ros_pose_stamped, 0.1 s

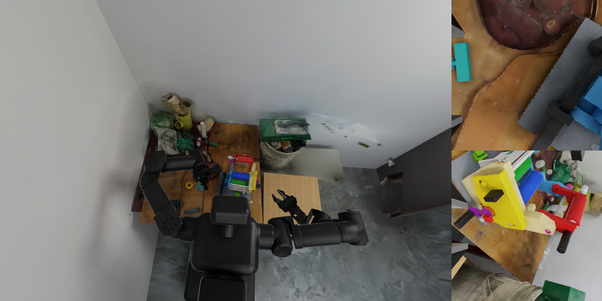R 286 -296 200, 72 55 -42, 65 -75 11, 37. L 340 176 95, -7 -3 -100, -89 -46 8, 79. Camera -85 14 1424, 47 2 -88, 9 -100 2
right_pose: {position: {x: 0.2856, y: -0.2961, z: 0.2002}, orientation: {x: -0.780, y: -0.320, z: -0.518, w: 0.143}}
right_gripper: {position: 0.0372}
left_pose: {position: {x: 0.3398, y: 0.1757, z: 0.0955}, orientation: {x: 0.853, y: -0.520, z: -0.025, w: 0.030}}
left_gripper: {position: 0.0790}

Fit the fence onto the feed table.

right_pose: {position: {x: 0.2919, y: -0.3230, z: 0.2086}, orientation: {x: -0.775, y: -0.356, z: -0.496, w: 0.164}}
right_gripper: {position: 0.0376}
left_pose: {position: {x: 0.3421, y: 0.1985, z: 0.0748}, orientation: {x: 0.869, y: -0.493, z: -0.022, w: 0.013}}
left_gripper: {position: 0.0800}
